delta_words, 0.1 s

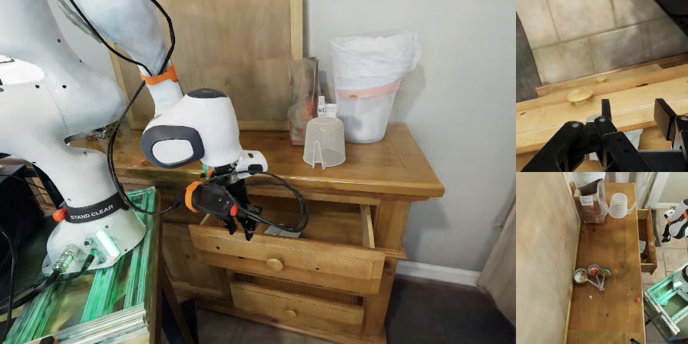R -84 416 479, 4 100 7, -86 0 51, 45. Camera 355, -5 47 88, 100 10 0

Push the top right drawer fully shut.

R right 22 down 10 near 22 tipaway 3 ccw 4 close 5
